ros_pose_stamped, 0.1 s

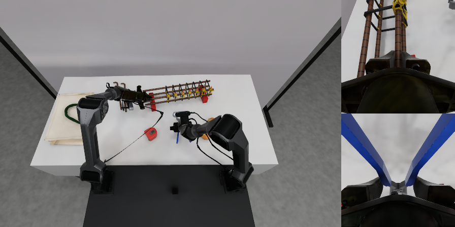R 309 -72 73, 58 10 -81, -10 99 5, 51. L 468 116 110, 32 -66 -68, -95 -19 -26, 12. Camera -161 3 1003, 51 -1 -86, -1 -100 1
right_pose: {position: {x: 0.3094, y: -0.0718, z: 0.0734}, orientation: {x: -0.041, y: 0.949, z: 0.041, w: 0.309}}
right_gripper: {position: 0.0511}
left_pose: {position: {x: 0.4676, y: 0.1157, z: 0.1095}, orientation: {x: 0.675, y: -0.619, z: 0.373, w: 0.149}}
left_gripper: {position: 0.0119}

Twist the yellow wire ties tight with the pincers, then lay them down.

right_pose: {position: {x: 0.3108, y: -0.0694, z: 0.0723}, orientation: {x: -0.070, y: 0.944, z: 0.025, w: 0.321}}
right_gripper: {position: 0.0468}
left_pose: {position: {x: 0.4675, y: 0.1157, z: 0.1095}, orientation: {x: 0.675, y: -0.619, z: 0.372, w: 0.149}}
left_gripper: {position: 0.0000}
